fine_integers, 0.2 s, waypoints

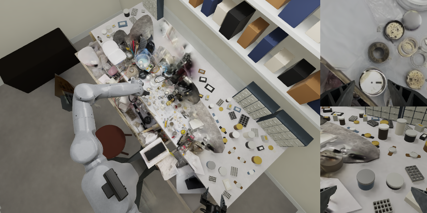R 371 -393 204, 78 32 -54, 40 -92 4, 82. L 414 431 48, 16 14 -98, 66 -75 0, 36. Camera 262 -3 1187, 17 22 -96, 79 -61 0
37058,-39327,20429,-25646,-5564,-14097,8217,41416,43078,4802,-28513,-10781,-3011,3640

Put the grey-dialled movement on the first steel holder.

37058,-39327,20430,-25646,-5564,-14097,8217,43179,40661,5900,-28177,-11530,-2973,3574
